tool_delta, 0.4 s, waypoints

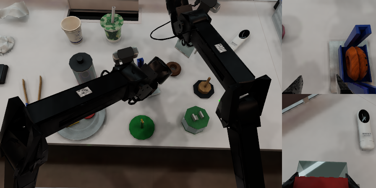R 215 583 585, 49 59 64, 74 10 -67, 54. L -29 626 385, -20 76 62, 95 -1 32, 40. Camera 737, 2 88 47, 100 -2 0

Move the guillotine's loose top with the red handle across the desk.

R503497508499510494487 L500500500500500500499
